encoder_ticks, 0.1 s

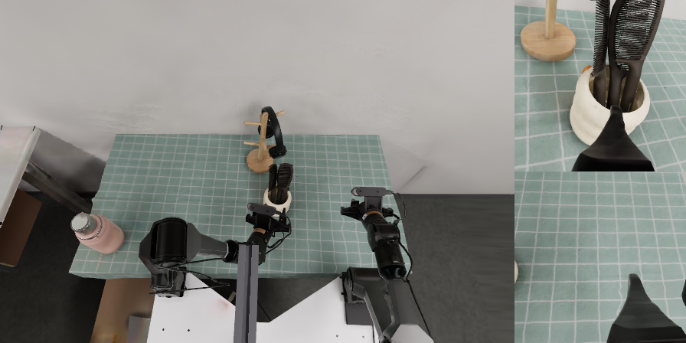R joints 0 42 -27 -1 35 1, 222 -298 244, 68 -5 -73, -1 -100 6, 33. L joints -84 102 -43 -86 -51 32, 215 -34 169, 80 -32 -50, -27 -95 18, 60. Camera -131 20 1099, 47 1 -88, 3 -100 1
2053,2526,1742,2034,2446,2064,33,1094,3205,1555,1066,1473,2409,60

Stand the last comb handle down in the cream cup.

done
